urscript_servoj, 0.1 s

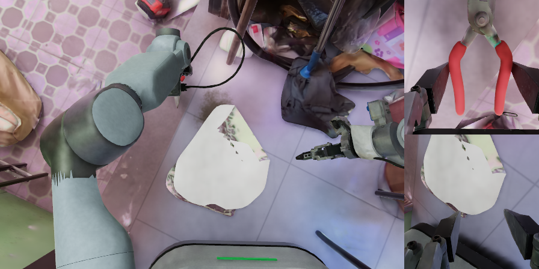R joints 14 30 -91 97 124 -42 1, 310 -162 263, -17 54 -82, 9 -82 -56, 49. L joints -11 -76 113 -43 26 -28 18, 579 212 118, 14 1 -99, -6 100 0, 63. Camera 297 136 1113, 8 -1 -100, 2 -100 2
servoj([0.2417, 0.5277, -1.5850, 1.6923, 2.1726, -0.7248, 0.0202]) # right
rq_move(131) # right
servoj([-0.1834, -1.3246, 1.9798, -0.7526, 0.4469, -0.4956, 0.3163]) # left
rq_move(97) # left

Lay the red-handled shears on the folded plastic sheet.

rq_move(130) # right
servoj([-0.1845, -1.3254, 1.9777, -0.7531, 0.4460, -0.4951, 0.3159]) # left
rq_move(199) # left
